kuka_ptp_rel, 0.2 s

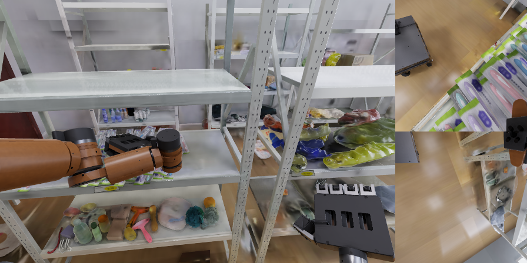R joints 103 -111 37 104 73 77 33, 533 -267 146, 42 -30 -85, -59 62 -51, 47, tips -96 -74 149, -100 -121 152, -76 -139 151, -37 -90 44, -18 -109 36. L joints -149 -75 -45 56 44 -120 109, 709 506 81, 3 16 -99, -28 95 14, 45, tips -97 76 148, -100 121 152, -76 139 149, -37 90 43, -18 109 35. Torso joints 613. Base. Head 14 28. Camera 86 13 619, 86 22 -47, 24 -97 0

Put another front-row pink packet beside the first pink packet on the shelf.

R: GRIP(45.8)
L: PTP_REL {A1 -0.23, A2 -1.07, A3 -0.63, A4 -1.49, A5 0.54, A6 0.55, A7 -0.24}
L: GRIP(44.6)
SET_base({forward 0.0, left -0.1, turn_left -0.06})
